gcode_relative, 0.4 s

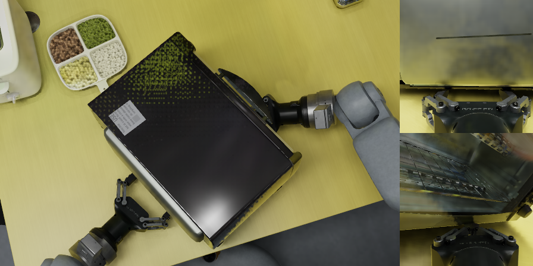R 427 -5 22, -7 94 -34, 89 21 41, 0. L 279 121 20, 74 -60 -31, -63 -77 0, 100. Camera 148 35 1146, 21 1 -98, 6 -100 0

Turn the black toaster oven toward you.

T1 G91 G1 X1.7 Y-3.7 Z0.2 A0.0 B-0.5 C-0.5 S0.0
T2 G91 G1 X2.8 Y-2.2 Z-0.4 A-0.2 B-0.3 C-0.8 S99.2
